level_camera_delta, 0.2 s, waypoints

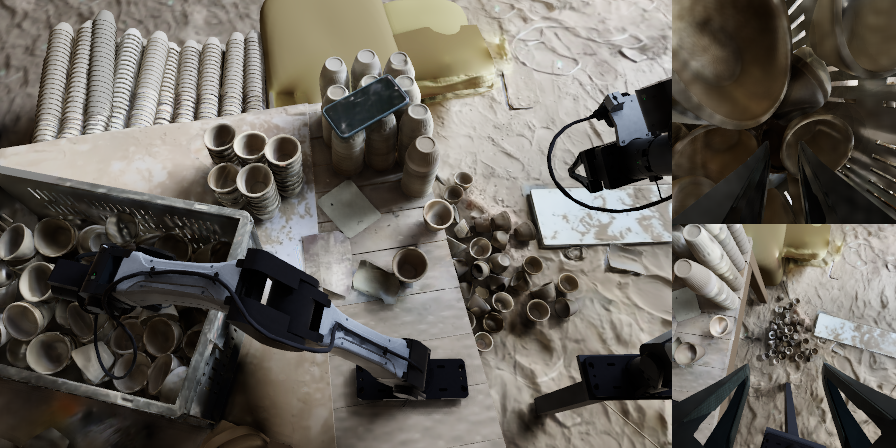R 417 675 444, -16 87 47, 95 -1 32, 77. L -328 829 328, 1 82 57, 31 -54 78, 30. Camera 914, -2 89 45, 100 2 0

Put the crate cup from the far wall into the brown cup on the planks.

R500500500500500500501 L501503503500500500499
